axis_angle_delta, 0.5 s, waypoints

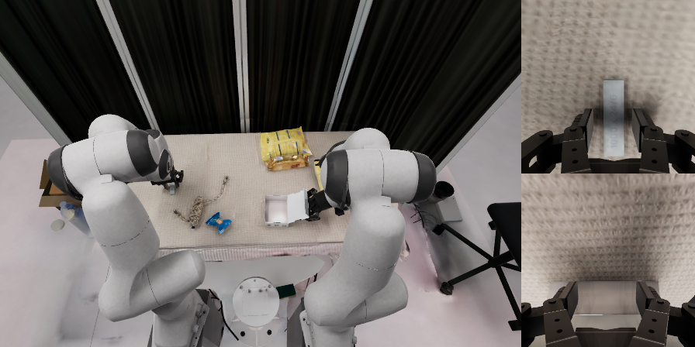R 394 -161 41, -3 67 -74, -100 -4 1, 52. L 489 399 23, 0 0 -100, -24 97 0, 36. Camera -170 -10 1108, 57 2 -82, 6 -100 2

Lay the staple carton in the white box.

right position: 0.0 0.0 -0.1; rotation: -0.91 -0.40 -0.04 0.2
left position: 0.0 0.1 0.0; rotation: 0.89 0.39 0.25 0.1; gripper: 0.0
